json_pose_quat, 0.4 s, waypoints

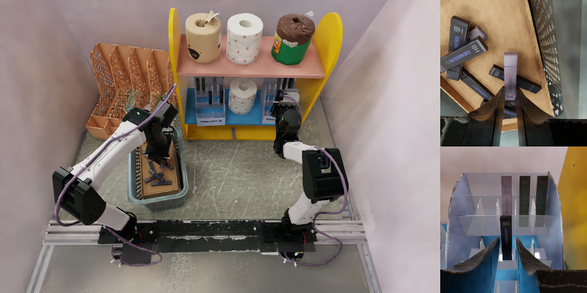R 490 -281 219, 99 -6 12, -6 -100 1, 19. L 220 172 174, 18 -3 -98, -17 -99 0, 12. Camera -178 -8 951, 51 -3 -86, -1 -100 3
{"right": {"position": [0.490, -0.281, 0.219], "rotation": [0.024, 0.663, -0.016, 0.748], "gripper": 0.019}, "left": {"position": [0.220, 0.172, 0.174], "rotation": [0.009, 0.992, -0.083, 0.091], "gripper": 0.012}}

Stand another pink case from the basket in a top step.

{"right": {"position": [0.436, -0.272, 0.267], "rotation": [-0.007, 0.615, -0.007, 0.789]}, "left": {"position": [0.216, 0.165, 0.219], "rotation": [0.090, 0.973, -0.116, 0.180], "gripper": 0.000}}
